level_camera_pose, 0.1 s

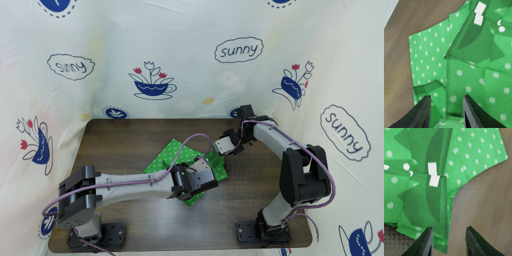R 138 767 410, -55 83 5, -46 -36 81, 29. L -7 745 296, -1 77 63, 65 49 -58, 29. Camera 880, 2 83 56, 100 -3 0
R535692352445583505454464581029 L498686324499577563565549442029

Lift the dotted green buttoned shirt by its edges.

R533697352445584503453467582029 L498690325499577564563550441030
